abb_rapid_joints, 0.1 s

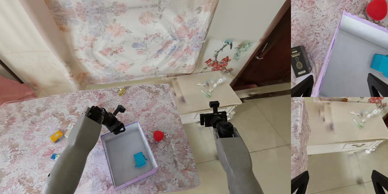R joints 7 -9 0 97 1 -40 1, 587 -295 196, 77 -9 -64, 2 -99 16, 89. L joints 3 25 -10 -91 -27 51 70, 520 229 173, 15 -40 -90, -71 -68 18, 77. Torso joints -65. Base. Camera 158 61 936, 60 2 -80, 2 -100 -2
T_ROB_R: MoveAbsJ [6.6,-8.9,-0.3,96.8,1.1,-40.1,0.7], vmax, fine, tool0;
T_ROB_R: g_MoveTo 89.3;
T_ROB_L: MoveAbsJ [3.0,24.9,-10.4,-91.3,-27.1,51.1,69.6], vmax, fine, tool0;
T_ROB_L: g_MoveTo 76.6;
Set_torso [-65.0];
Set_base [0.0,0.0,0.0];

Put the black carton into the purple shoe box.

T_ROB_L: MoveAbsJ [6.7,24.9,-10.7,-86.3,-27.2,53.3,70.8], vmax, fine, tool0;
T_ROB_L: g_MoveTo 76.0;
Set_base [-0.1,0.2,0.0];
